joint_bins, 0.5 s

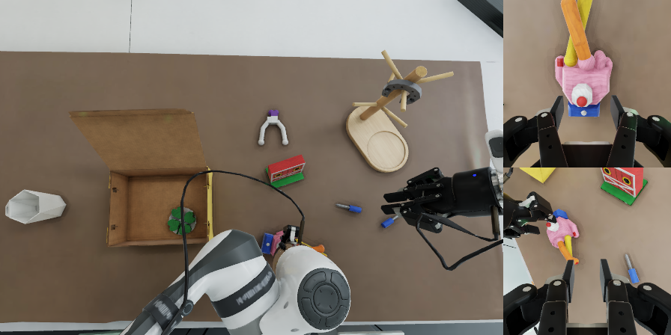R joints 30 -12 -31 -121 29 102 -59, 471 -289 240, -12 58 -81, 75 -48 -45, 28. L joints -49 14 -11 -108 5 122 42, 353 -94 80, 0 1 -100, -98 18 0, 59. Camera 462 0 751, 15 -2 -99, 1 -100 2

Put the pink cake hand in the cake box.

128 128 128 128 128 128 128 82 128 130 128 126 129 132 128 175
